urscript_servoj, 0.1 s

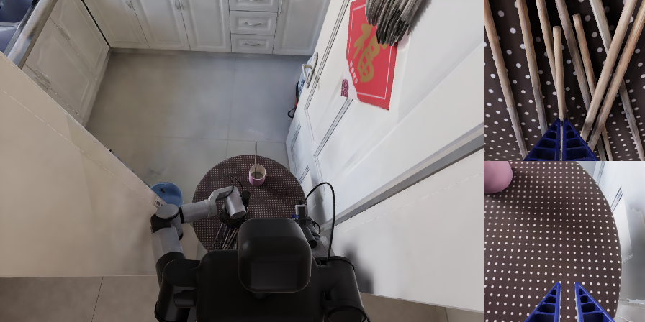R joints 25 -23 20 -144 3 66 -69, 276 -205 110, 67 5 -74, 7 -100 0, 16. L joints -54 33 -70 -94 61 87 40, 242 99 18, -16 7 -98, -38 -93 0, 5. Camera 37 37 1314, 39 0 -92, -2 -100 -1
servoj([0.4384, -0.3980, 0.3520, -2.5161, 0.0588, 1.1487, -1.2082]) # right
rq_move(216) # right
servoj([-0.9457, 0.5779, -1.2234, -1.6388, 1.0677, 1.5197, 0.6990]) # left
rq_move(244) # left

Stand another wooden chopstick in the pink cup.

rq_move(220) # right
servoj([-0.9466, 0.5809, -1.2209, -1.6518, 1.0690, 1.5253, 0.6908]) # left
rq_move(255) # left
